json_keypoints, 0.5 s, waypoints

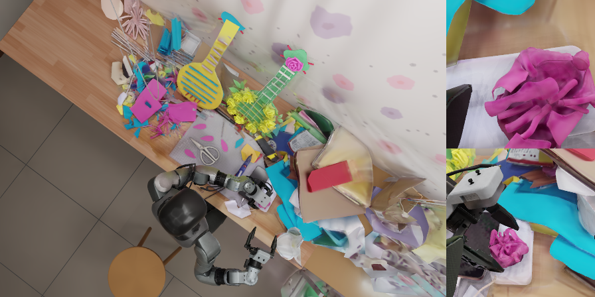R 175 -274 185, 88 40 -26, 40 -91 -6, 82. L 264 -196 48, 9 -72 -68, -99 -13 0, 80. Camera 219 21 1373, 5 6 -100, 74 -67 0
{"right": {"points": [69.5, -322.1, 216.2, 154.4, -227.2, 188.1, 195.1, -320.3, 181.8]}, "left": {"points": [253.6, -109.4, 129.9, 214.6, -202.6, 48.2, 313.7, -190.0, 47.7]}}

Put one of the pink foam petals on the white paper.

{"right": {"points": [69.4, -322.0, 216.3, 154.3, -227.2, 188.1, 195.1, -320.2, 181.8]}, "left": {"points": [252.5, -102.9, 161.6, 213.5, -196.5, 80.3, 312.9, -183.9, 79.7]}}
